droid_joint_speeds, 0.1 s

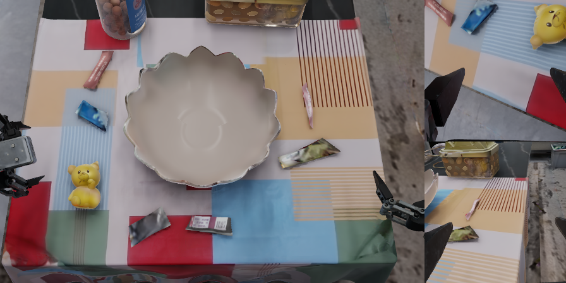R joints -100 61 71 133 41 -33 -23, 421 -337 117, 92 25 -28, 26 -97 -3, 101. L joints 124 2 -97 -120 -26 39 55, 447 288 107, 45 -26 -85, -88 -27 -38, 84. Camera 149 -1 868, 39 -2 -92, -1 -100 2

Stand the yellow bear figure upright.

[0.00, 0.00, 0.00, 0.00, 0.00, 0.00, 0.00, 0.00, -0.02, 0.37, 0.01, 0.22, 0.27, -0.35, 0.48, 0.17]
